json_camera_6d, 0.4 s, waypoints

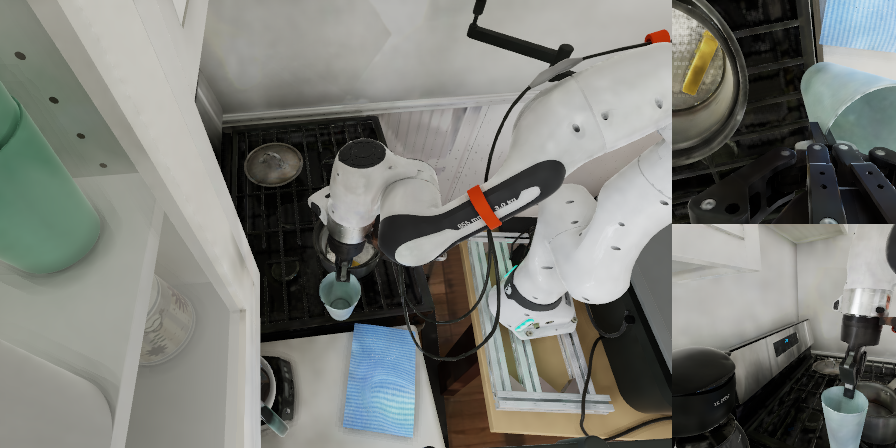R 10 109 827, -8 63 78, -5 78 -63, 3. Camera 966, 0 -55 -83
{"arm": {"position": [0.010, 0.109, 0.827], "rotation": [0.995, 0.088, 0.037, -0.045, 0.775, -0.630], "gripper": 0.003}}

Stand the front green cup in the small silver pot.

{"arm": {"position": [0.025, -0.054, 0.803], "rotation": [0.998, 0.056, 0.014, -0.038, 0.824, -0.565], "gripper": 0.000}}
